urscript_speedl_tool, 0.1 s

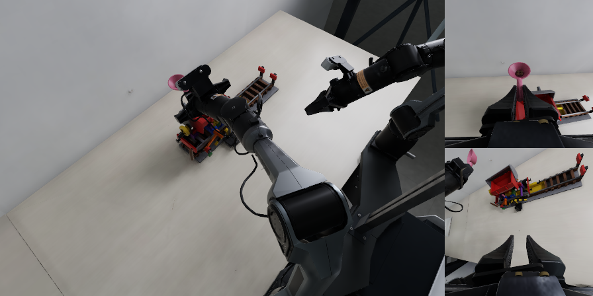R 241 562 467, -62 78 9, 66 45 61, 25. L -86 544 502, -54 46 70, 75 -11 65, 12. Camera 797, 0 85 52, 100 0 0

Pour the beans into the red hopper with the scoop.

speedl(in_tool([0.000, 0.000, 0.000, 0.00, 0.00, 0.00]), a=5) # right
rq_move(189) # right
speedl(in_tool([-0.045, 0.073, -0.029, 0.06, -0.03, 0.01]), a=5) # left
rq_move(255) # left
